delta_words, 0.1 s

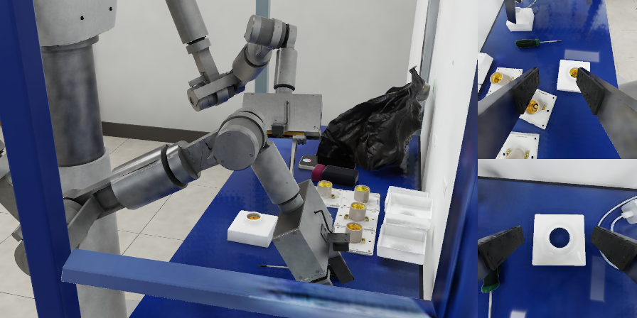R 167 551 700, 49 86 -12, -21 -1 -98, 94. L 77 485 996, -10 77 -63, -98 4 20, 49. Camera 604, 0 41 91, 100 0 0

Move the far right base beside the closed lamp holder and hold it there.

R down 2 near 1 tipaway 0 open 1 L right 0 close 1
